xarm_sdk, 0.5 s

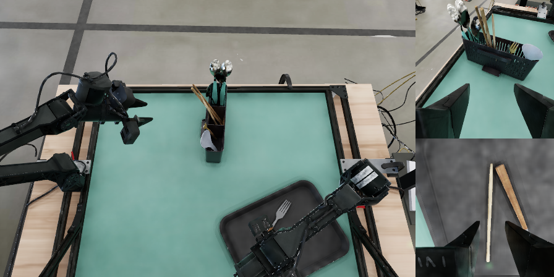R -215 -163 64, 7 -15 -99, 90 43 0, 29. L 156 206 221, 30 -75 -58, -93 -38 1, 50. Camera -298 21 1016, 42 0 -91, 0 -100 -1
right.set_servo_cartesian([-215.1, -163.1, 63.9, 179.9, 9.7, 115.4])
right.set_gripper_position(306)
left.set_servo_cartesian([156.2, 205.9, 221.2, 179.4, -54.3, -67.3])
left.set_gripper_position(532)

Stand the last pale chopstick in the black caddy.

right.set_servo_cartesian([-212.1, -170.4, 37.2, 179.7, 10.0, 115.4])
right.set_gripper_position(312)
left.set_servo_cartesian([156.3, 206.0, 221.2, 179.4, -54.2, -67.2])
left.set_gripper_position(535)
